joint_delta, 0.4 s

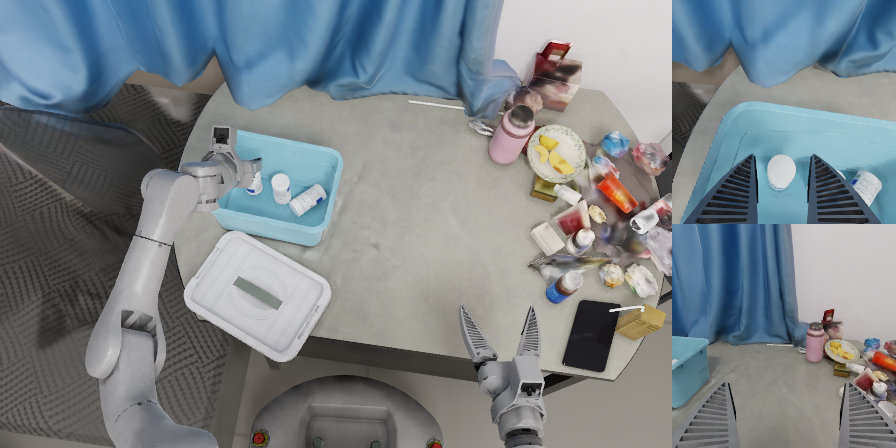R joints -127 2 8 -164 6 -17 6, 348 -246 295, 94 3 -34, 3 -100 -1, 119. L joints 13 38 23 -83 -75 65 31, 710 282 164, 60 -7 -80, -3 -100 6, 59. Camera 38 56 1375, 40 1 -92, 5 -100 2

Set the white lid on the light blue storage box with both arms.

R608480503541572387553472 L728554259251251479709501
